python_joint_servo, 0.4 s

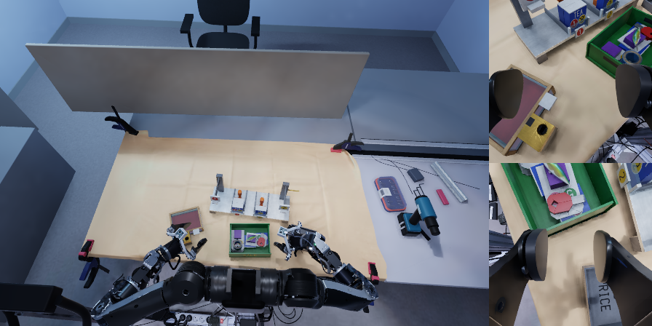R joints 4 56 -27 120 45 29 -44, 237 -134 127, 30 61 -73, 93 -36 8, 42. L joints 50 -65 -13 117 -43 -17 -5, 233 206 163, 71 -62 -33, -66 -75 -1, 89. Camera -143 1 1255, 55 2 -83, 5 -100 1
right.servo_j([0.071, 0.976, -0.463, 2.093, 0.788, 0.510, -0.764])
right.gripper.move(0.042)
left.servo_j([0.867, -1.139, -0.232, 2.047, -0.758, -0.304, -0.095])
left.gripper.move(0.089)

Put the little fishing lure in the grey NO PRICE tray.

right.servo_j([0.834, 0.487, -1.086, 1.862, 1.084, 0.599, -1.486])
right.gripper.move(0.041)
